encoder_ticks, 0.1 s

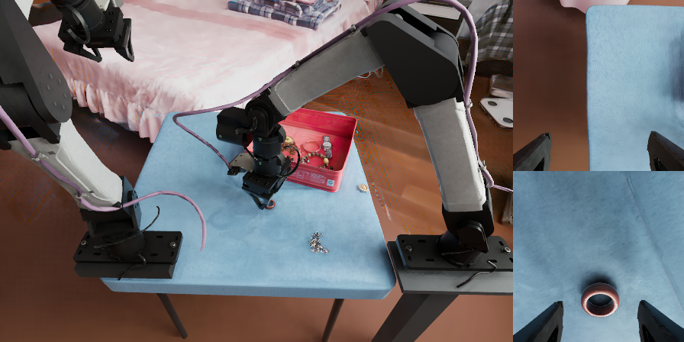R joints 67 121 81 -50 0 6, 149 41 28, 0 0 -100, 87 -49 0, 50. L joints 12 73 88 -77 6 11, 275 353 310, 46 0 -89, 0 -100 0, 63. Camera -322 33 562, 72 5 -69, 4 -100 -3
2808,3423,2968,1478,2049,2120,50,2185,2882,3044,1173,2113,2171,63

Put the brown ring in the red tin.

2809,3432,2936,1522,2049,2121,50,2185,2882,3044,1173,2113,2171,64
